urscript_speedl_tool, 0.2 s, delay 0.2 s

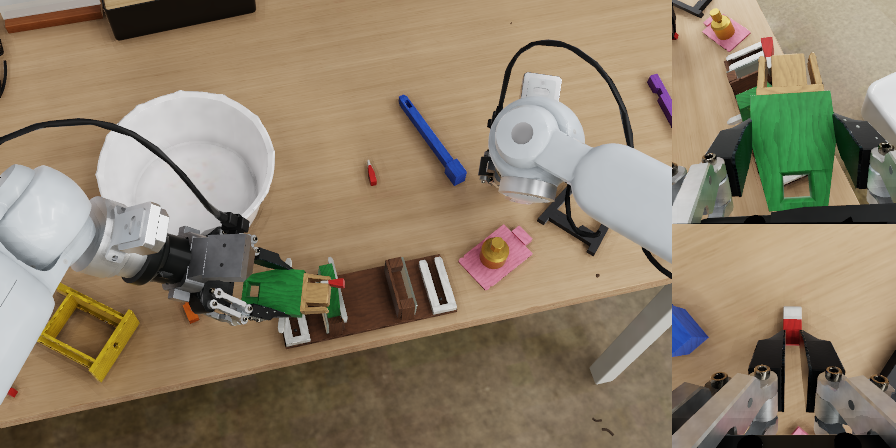R 235 995 563, 9 93 36, 98 -1 -21, 11. L -58 871 353, 74 67 3, -9 14 -99, 52. Camera 1010, 0 89 45, 100 0 0

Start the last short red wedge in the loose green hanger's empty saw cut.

speedl(in_tool([-0.087, -0.068, -0.137, -0.06, 0.62, -0.92]), a=5) # right
rq_move(255) # right
speedl(in_tool([0.019, -0.037, -0.012, 0.01, 0.08, -0.77]), a=5) # left
rq_move(228) # left
